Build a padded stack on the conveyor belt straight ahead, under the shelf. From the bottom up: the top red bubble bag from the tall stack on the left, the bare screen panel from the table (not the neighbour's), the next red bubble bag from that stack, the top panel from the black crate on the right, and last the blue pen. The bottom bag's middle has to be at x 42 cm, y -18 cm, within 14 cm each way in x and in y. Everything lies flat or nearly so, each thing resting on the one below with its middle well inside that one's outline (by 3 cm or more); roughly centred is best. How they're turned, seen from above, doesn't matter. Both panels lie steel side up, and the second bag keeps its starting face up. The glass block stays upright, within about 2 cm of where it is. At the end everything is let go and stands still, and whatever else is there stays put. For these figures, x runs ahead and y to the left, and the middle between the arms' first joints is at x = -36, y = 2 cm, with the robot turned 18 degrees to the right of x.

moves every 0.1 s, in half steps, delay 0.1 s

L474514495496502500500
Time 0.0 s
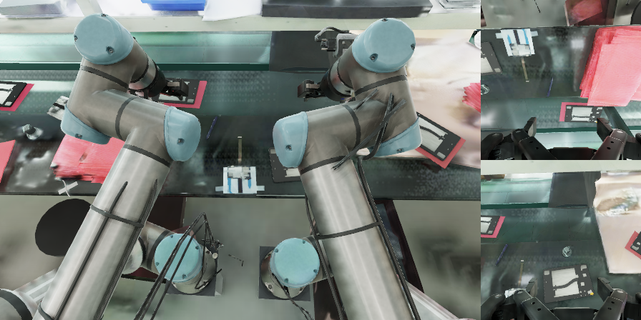C560 R552631371502587549600500495088 L448634377501588547400498505088

L451528492490502497500
L413550484483504496500
L383568479478504494500
L360580475474506494500
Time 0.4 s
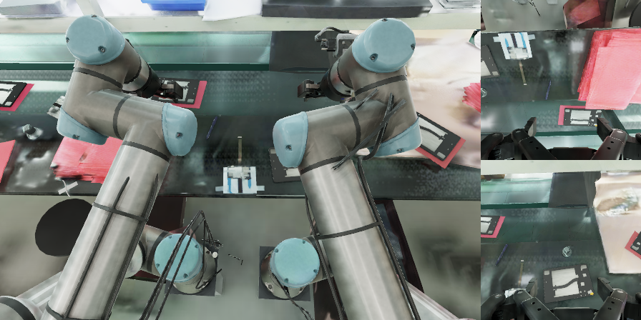C560 R552631371502587549600500495088 L441638376502590543400499506088

L347588474471506492500
L341592472470506491500
L336592470470506491500
L336590470470506491500
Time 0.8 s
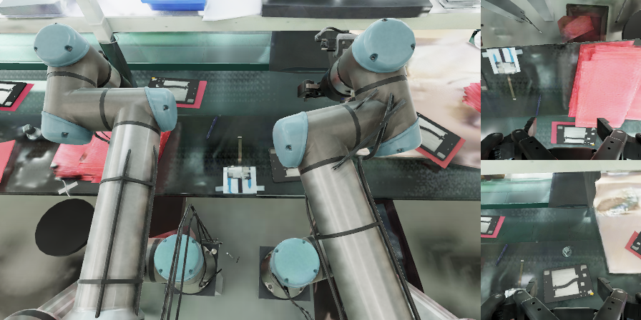C560 R552631371502587549600500495088 L423649373506595531400503509088

L336592468470508491500
L336592468470508491500
L334592469470508491500
L334592469470508491500
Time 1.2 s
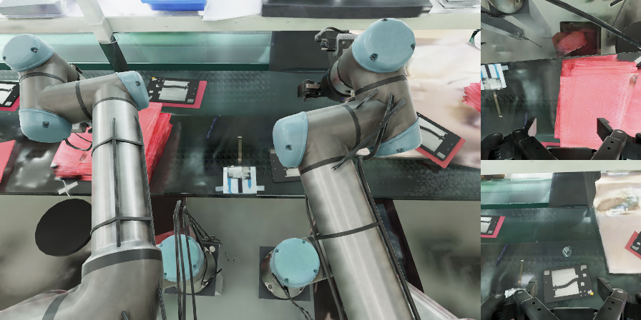C560 R552631371502587549600500495088 L406658370509598520401507511088

L334594469470506491500
L341602470471506492500
L348612472474506494500
L365628476478504494500
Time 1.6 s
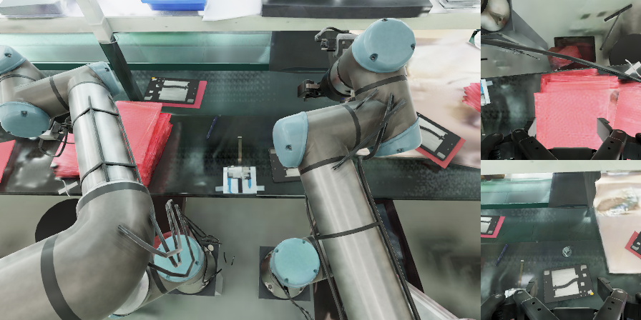C560 R552631371502587549600500495088 L384671366513599506402513512088

L381640478482504494500
L407634484488502496500
L430624488493502499500
L455592490
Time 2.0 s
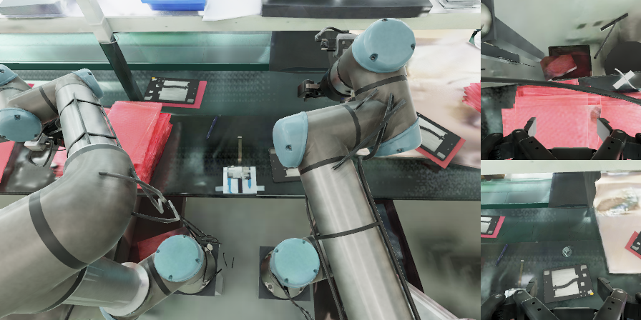C560 R552631371502587549600500495088 L370687364515599499402515513088

L474560494
L485534495
L493518499
L497508499
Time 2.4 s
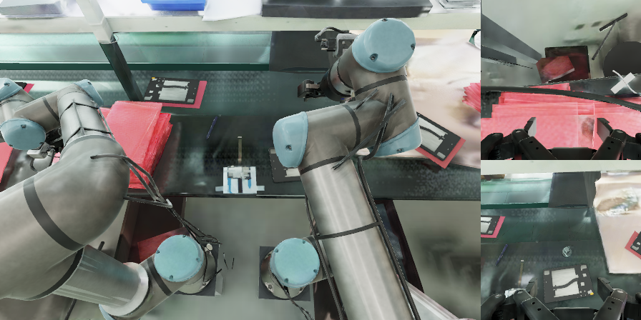C560 R552631371502587549600500495088 L367694363515599498402515513088

L497504499
hold
hold
hold
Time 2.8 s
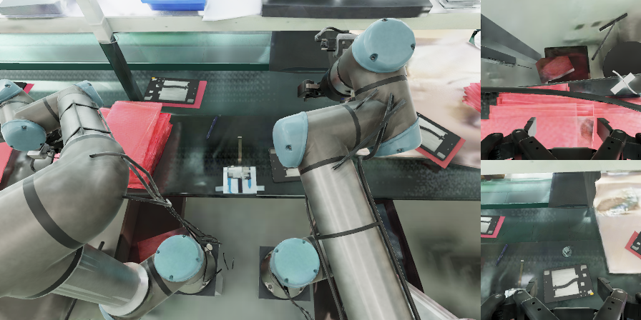C560 R552631371502587549600500495088 L367695363515599498402515513088

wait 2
L504518500
L506538500
L517542499
L527540497
L548528495
L566518492
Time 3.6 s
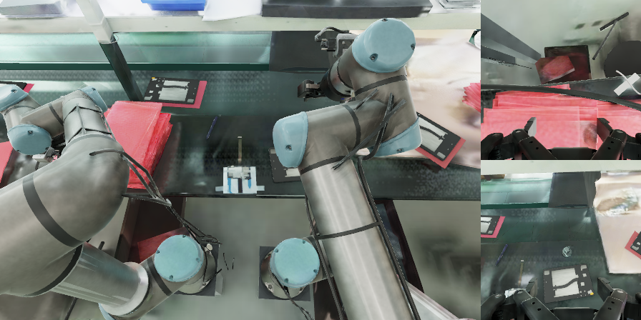C560 R552631371502587549600500495088 L369700363515599498402516513088

L582508490
L592502488
L595500489
L597500488
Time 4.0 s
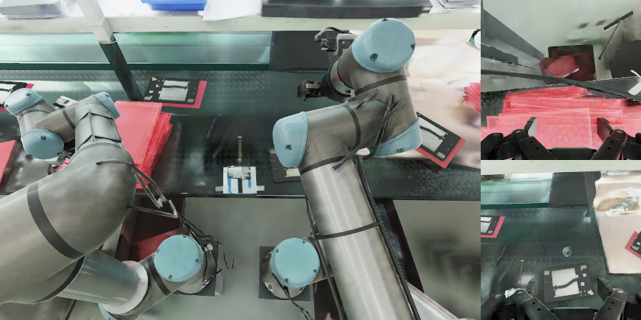C560 R552631371502587549600500495088 L379701361515599498402515513088

L575476493502500504500
L553454498500498506500
L556452509502494525490
L567456520500492543490
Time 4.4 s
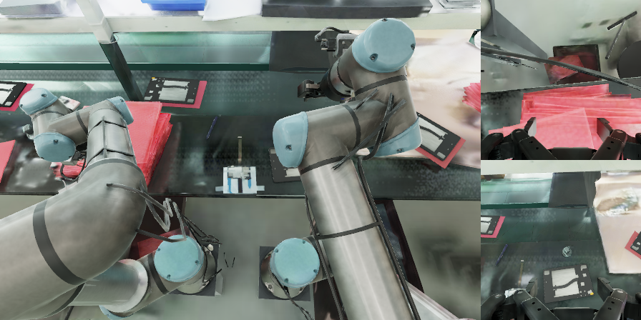C560 R552631371502587549600500495088 L387698361513599498402513513088

L586466531502488562479
L602472538503486576479
L613474544505484586476
L620474546506482593478
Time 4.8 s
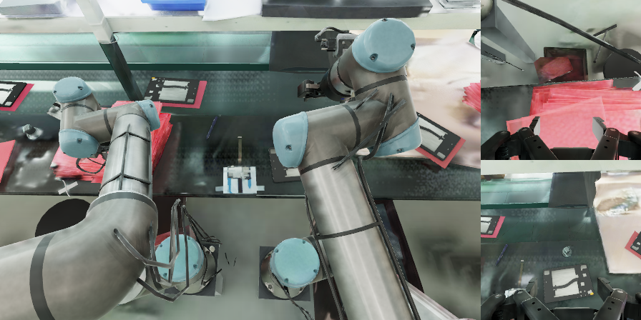C560 R552631371502587549600500495088 L398694364487599497401487508069

L623474547507482595476
L624472548507482595478
L619472548507484590479
L614472546507486586481
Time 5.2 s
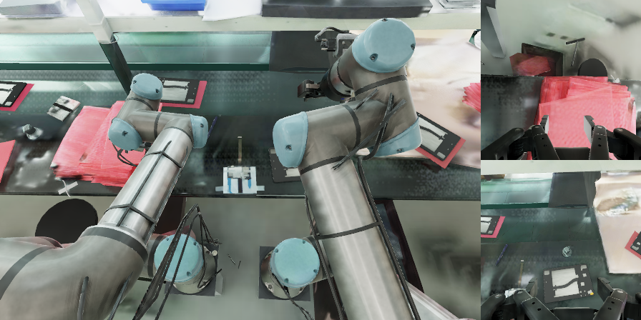C560 R552631371502587549600500495088 L412692369451587494413451500046

L597474542506490573485
L584476535506492562487
L557482524505496543494
L537488517504498526495
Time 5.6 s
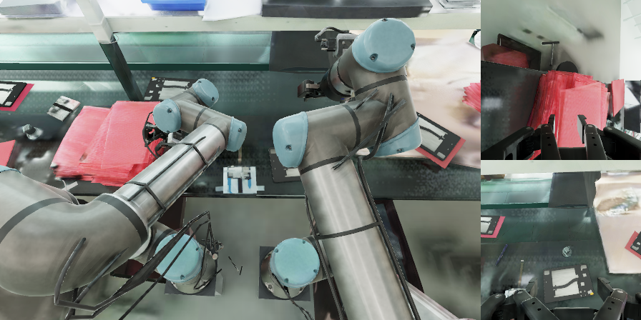C560 R552631371502587549600500495088 L423689374428569493431427495032

L521492509502500514500
L511496506500500506500
L506498504
L503498503
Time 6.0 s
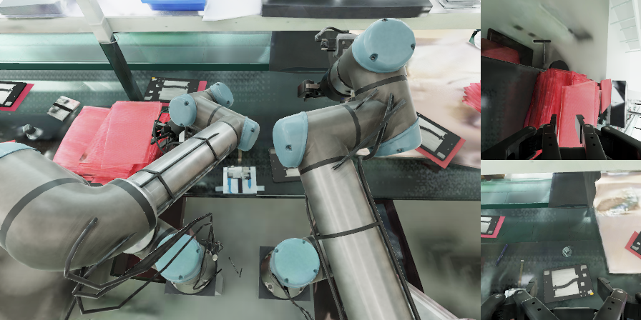C560 R552631371502587549600500495088 L426688375424564493436423495031

hold
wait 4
L497506499500500511500
L495512498499500520500
L488524496498500542500
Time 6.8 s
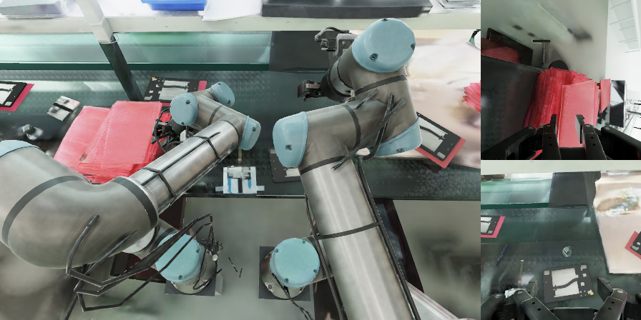C560 R552631371502587549600500495088 L426688375423563493437422495031

L482536494494500559500
L478544494494500576500
L475550493492500586500
L472548494493502583500
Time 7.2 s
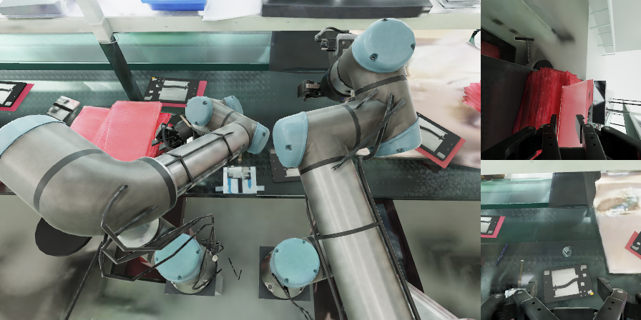C560 R552631371502587549600500495088 L424692375409542491459409496031

L470544495493502577500
L459532495495502556500
L451522496496502538500
L442516496498502522493
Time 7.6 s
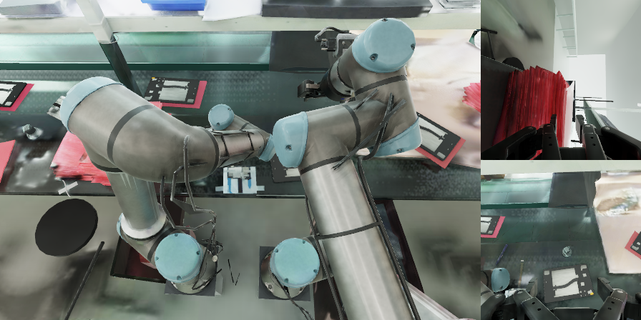C560 R552631371502587549600500495088 L420697374401513491487401499031

L435510494498500512493
L448508493500500504469
L463504494499500503469
L479502496500500500475
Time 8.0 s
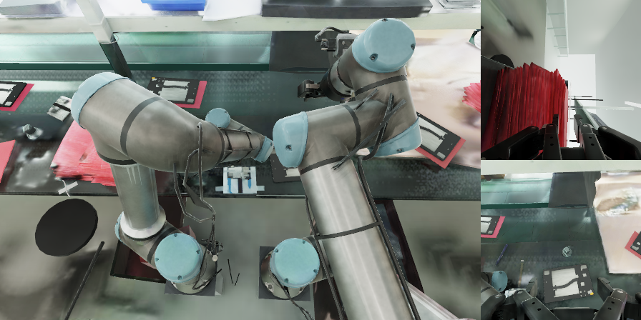C560 R552631371502587549600500495088 L414698374401509491491400499025

L488500496500500500476
L495496498500500500490
L497492497500500500492
L520472501500500504493
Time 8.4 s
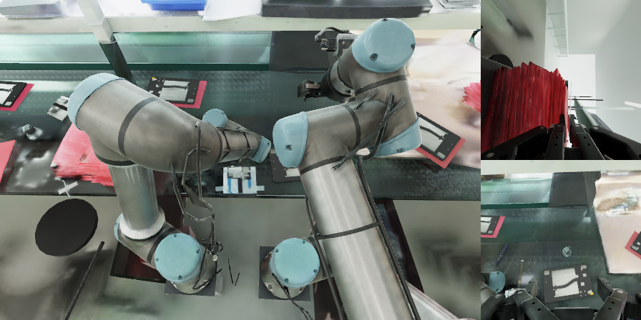C560 R552631371502587549600500495088 L412698373401509491491400499008

L539452501499500509493
L567446505499500509493
L587446507500500506493
L574460506
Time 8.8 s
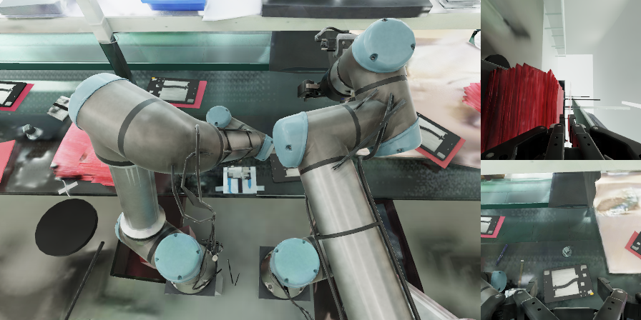C560 R552631371502587549600500495088 L416694374401506491494400499008

L554474506
L534486503
L518492501
L509496501
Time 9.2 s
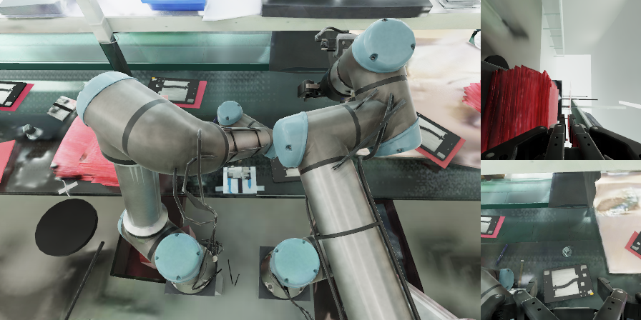C560 R552631371502587549600500495088 L423690374401505491495400499007

L504498500
hold
hold
hold
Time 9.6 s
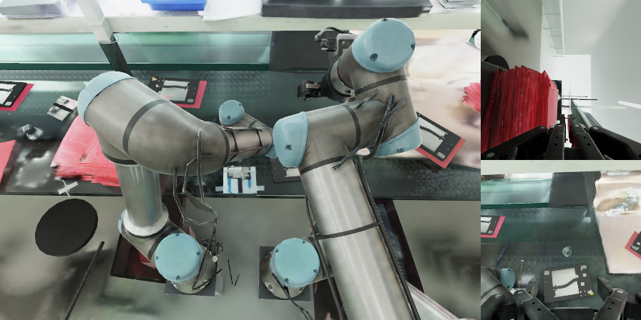C560 R552631371502587549600500495088 L424690374401505491495400499007

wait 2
L528490499500500494494
L556480499500500489494
L600468511501504482494
L635458522502510478494
L654458549502518478494
L664460573500524478494
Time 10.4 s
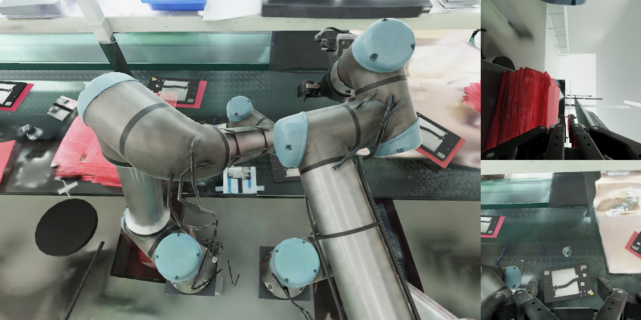C560 R552631371502587549600500495088 L434687376401511493489401499007

L663466595499532481494
L660472611497536482494
L649484631495548483494
L638496646492556482494
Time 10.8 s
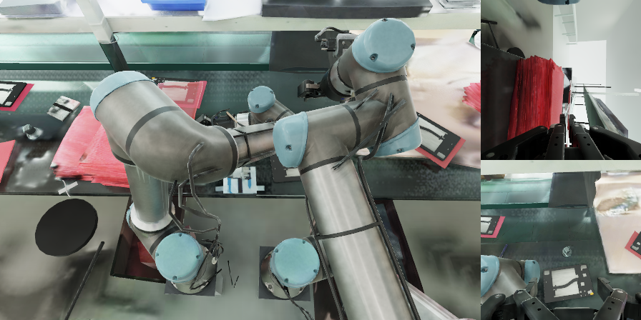C560 R552631371502587549600500495088 L453683386402519504481402501007

L610514658491568482494
L588528667488576481494
L562532652488574486494
L542530634488568487494
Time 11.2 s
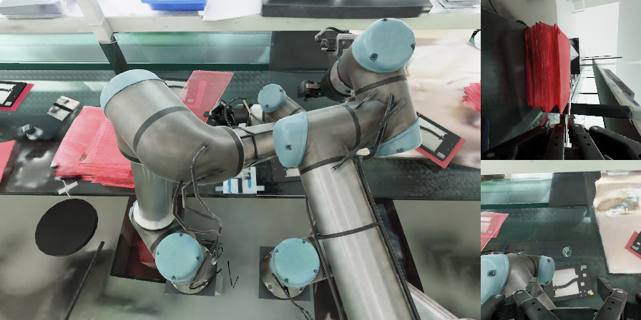C560 R552631371502587549600500495088 L468685407410529532473404513007

L530526615492560490494
L523524603492554492494
L518522590492548492494
L514520581493544494494
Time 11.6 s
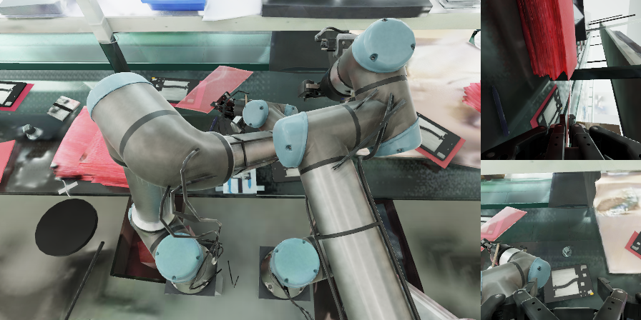C560 R552631371502587549600500495088 L472689420421535550473406523007

L511516573493540494494
L508516568495536493494
L510518565496536495494
L509518563496534495494
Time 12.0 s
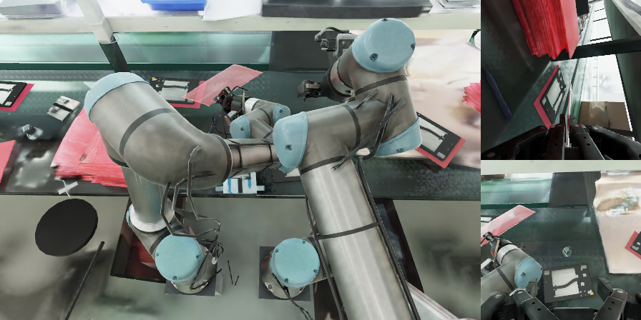C560 R552631371502587549600500495088 L475692430433539563475408531007

L512520571493538494494
L512524577493542494494
L515526585492546492494
L516528591492550492494
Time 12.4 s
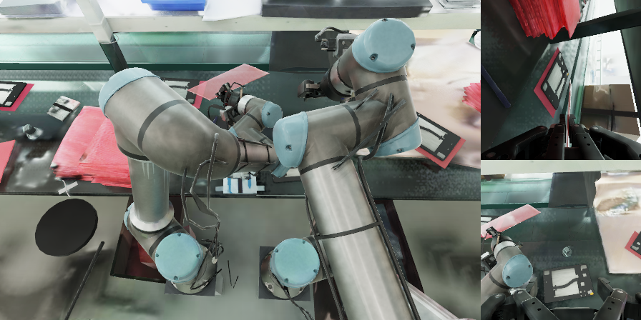C560 R552631371502587549600500495088 L476695439445543571478410537007

L521536615489562489494
L529542638488574487494
L528552642488576487494
L527558640491572489494
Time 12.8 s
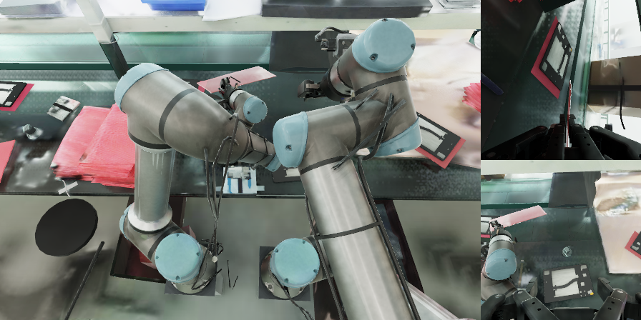C560 R552631371502587549600500495088 L479700453467550580484414548007

L518566612494554492494
L510574587498536494494
L503580550498520496514
L501586523499510498511
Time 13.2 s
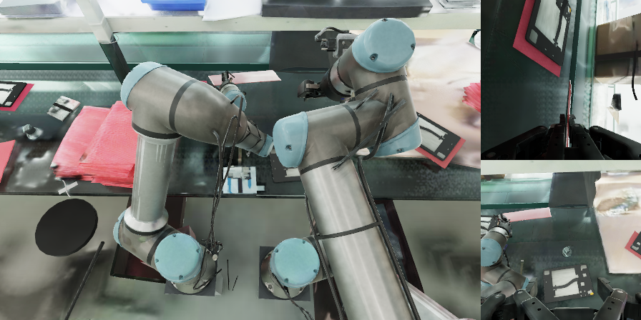C560 R552631371502587549600500495088 L481709466486553584492415552007

L503590501495506498519
L503594486491502499519
L503592481488502498514
L501592480487500499511
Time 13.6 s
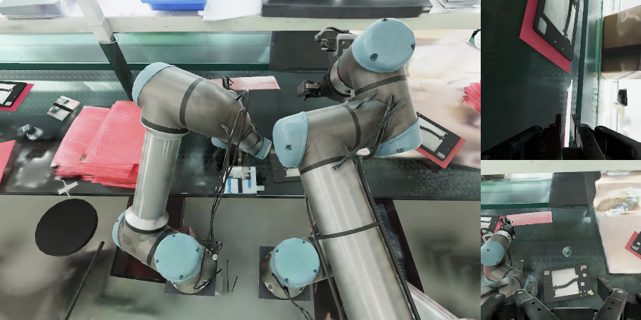C560 R552631371502587549600500495088 L482719466488555583492416554024

L502570469490500497505
L503548460493500499500
L507522448
L507502439
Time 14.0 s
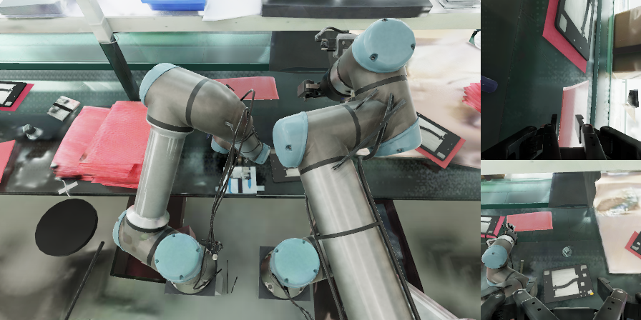C560 R552631371502587549600500495088 L482727462489558580492419558030

L509464432
L511428426
L510414429
L507410434
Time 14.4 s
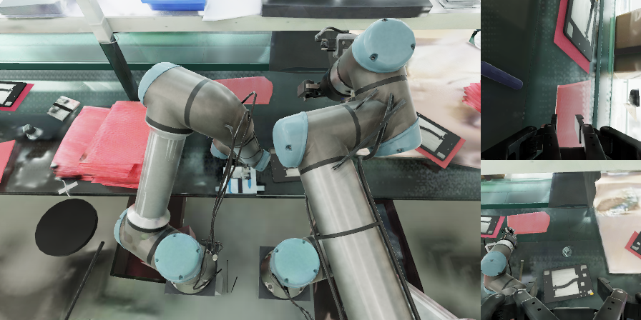C560 R552631371502587549600500495088 L483724455489559580492419558030

L504432453
L502454469
L501474482
L501486491
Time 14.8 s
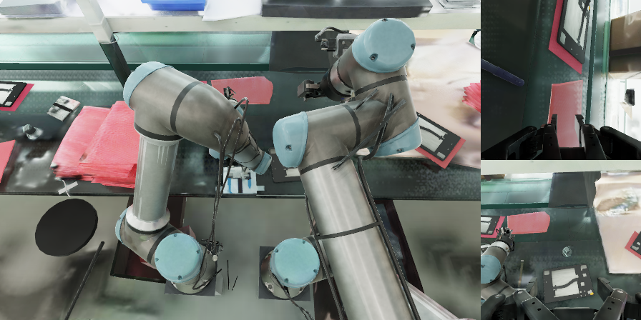C560 R552631371502587549600500495088 L484716449489559580492419558030

L500494496
L499496498
hold
hold
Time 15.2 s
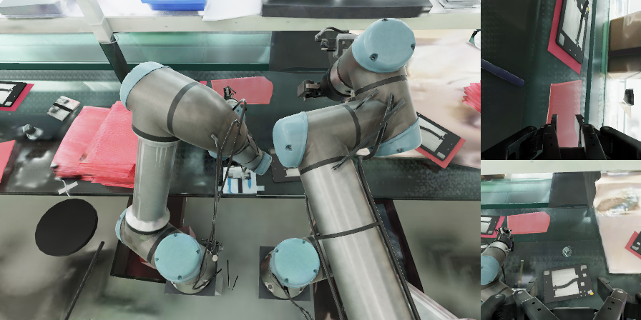C560 R552631371502587549600500495088 L484714448489559580492419558030

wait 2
R501530508496498500500 L479490491
R500558515491498499500 L460476482498498501500
R501604528483496501500 L425456466496496500500
R500640537476494499500 L401438454494494500500
R500664543472492501500 L380426446493492499500
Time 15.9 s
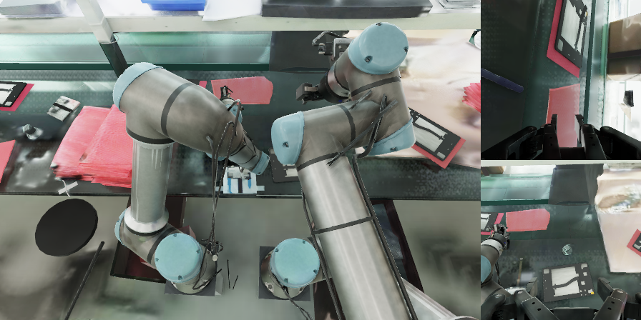C560 R552637372502589546600500495088 L480711446488559580491419559030

R501680545470492500500 L369420439493490499500
R502688547470492500500 L363416435493490499500
R502692547470492500500 L360414432493490499500
R502692547470492500500 L360414432491490499500
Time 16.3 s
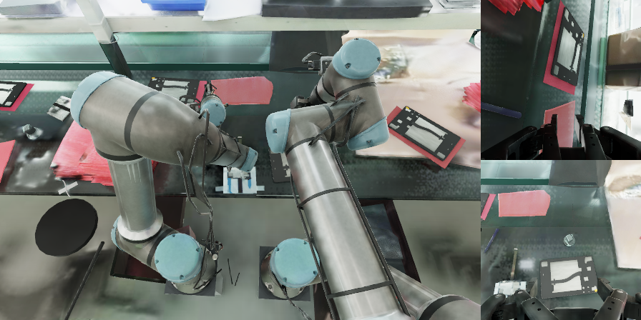C560 R552660379501594534600499499088 L463701439485562577488421561030

R502694547470492500500 L360412432491490499500
R502694547468492500500 L360412432490490497500
R502694547468492500500 L360412432490490497500
R502694547468490500500 L373422438493492499500
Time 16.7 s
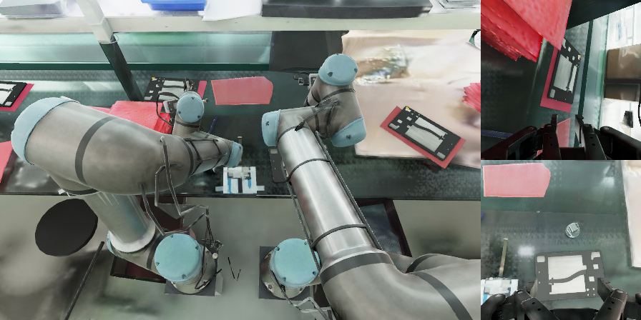C560 R552683385500598521600499503088 L446690431482565574485424563030

R502694547468490500500 L386430443493492499500
R502676542471492499500 L419450460496496500500
R503660538474492500500 L447468472
R502614525480496499500 L472482485
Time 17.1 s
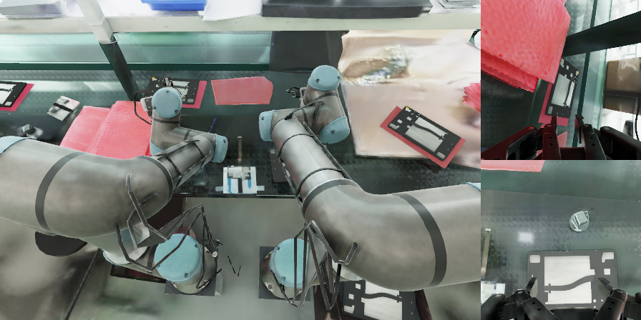C560 R553705390500600509600500506088 L433683425481567572483426565030

R501574517489496500500 L486490493
R500542511494498500500 L495494498
R500520506 L497496499
R500510504
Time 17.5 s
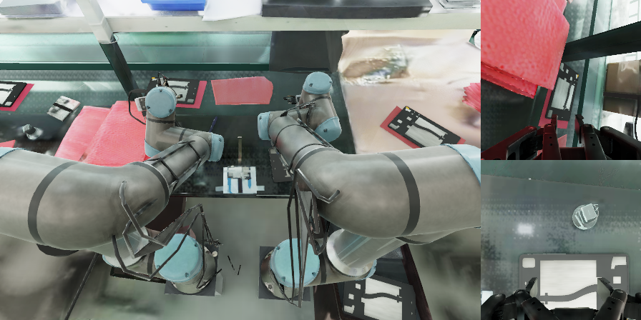C560 R553714392500600504600500508088 L432682424481567572483426565030

R501504502
hold
hold
hold
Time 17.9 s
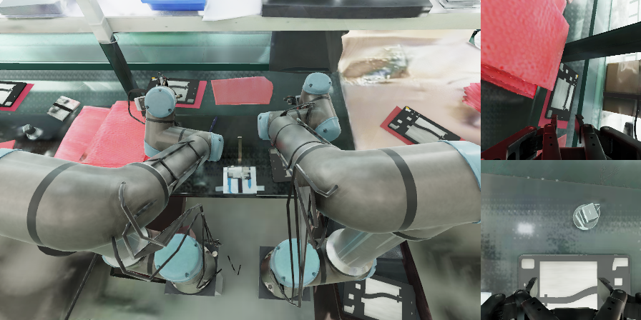C560 R553715392499600503600500508088 L431681424481567572483426565030

hold
R499518518
R497538534
R495566556
R494588574
R493596572
R495600567
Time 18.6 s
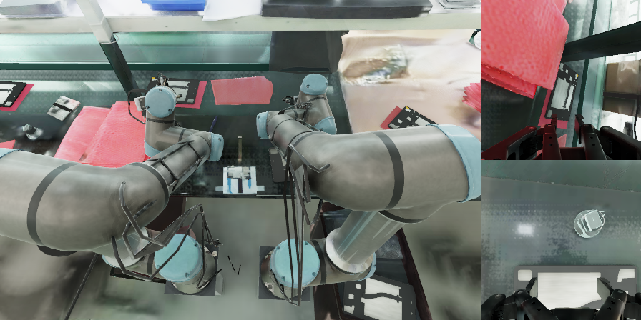C560 R552723399499600504600500508088 L432681424481567572483426565030

R495590545
R498578527
R499558507
R501542493
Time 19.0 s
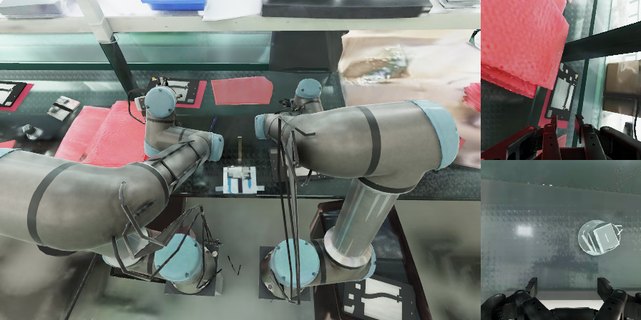C560 R552733405499600504600500508088 L432681424481567572483426565030

R506528472
R509516459
R516510444
R521504435
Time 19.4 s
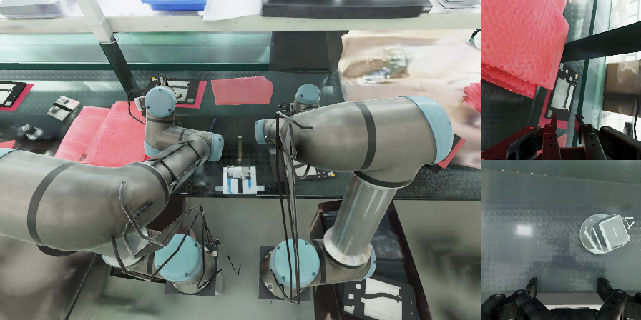C560 R552736403499600504600500508088 L432681424481567572483426565030

R526502427
R528502421
R529502419
R528502417
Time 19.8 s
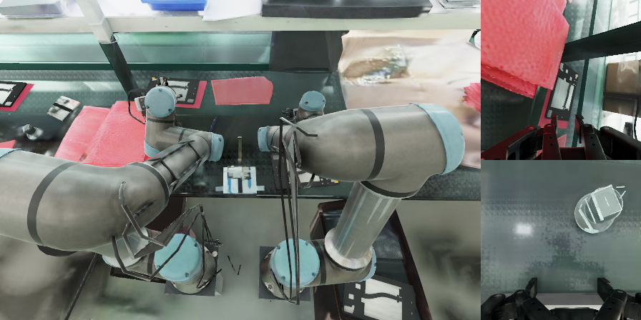C560 R555736394499600504600500508088 L432681424481567572483426565030

R528502417
R530502416
R529502419
R529502419
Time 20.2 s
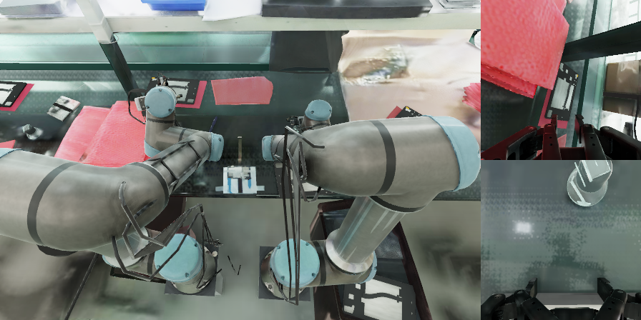C560 R559736384499600504600500508088 L432681424481567572483426565030

R523474436
R518446454499502503500
R522426439502512516489
R527414419504522531489
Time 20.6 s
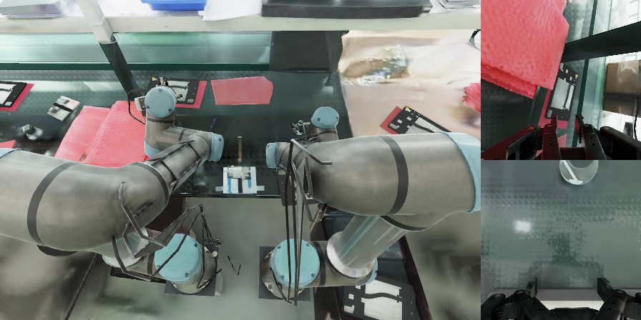C560 R562732377499600504600501507088 L432681424481567572483426565030

R539412391506534547476
R547414366509542559476
R549422357510546567472
R548428355512550571476
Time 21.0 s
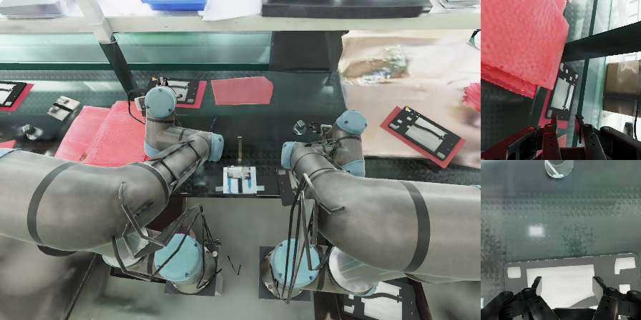C560 R566723366483598507598517496073 L432681424481567572483426565030

R540450371511552573478
R534468389512552575484
R526490411512554577487
R520506429512554577492
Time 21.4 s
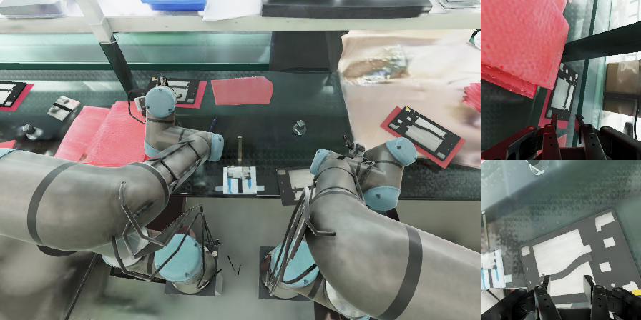C560 R572716349454587519583550476049 L432681424481567572483426565030

R519518442512554577493
R518526449512554577495
R517530452512554577494
R518530454512554577495
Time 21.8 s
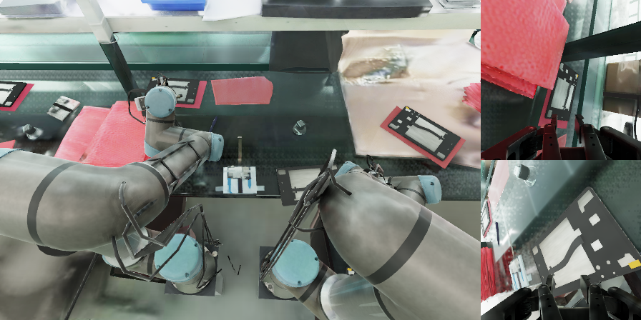C560 R574718343437570533560571464044 L432681424481567572483426565030

R517530456513554575494
R517530458513552573495
R516526465511546563495
R514522471509538553500
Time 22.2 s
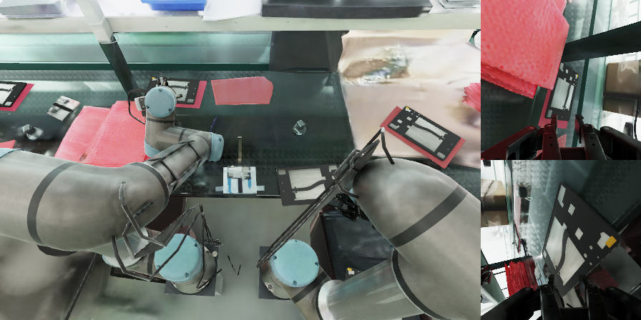C560 R576722337427543553522588459039 L432681424481567572483426565030

R511514478506528536500
R507510486503518523500
R503504492501510513500
R500502496500504506500
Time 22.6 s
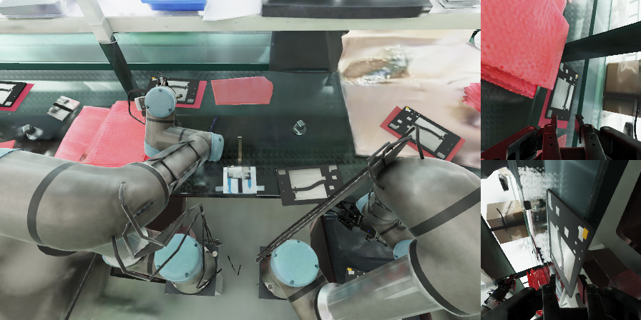C560 R577724334428531562505591459036 L432681424481567572483426565030

hold
hold
hold
hold
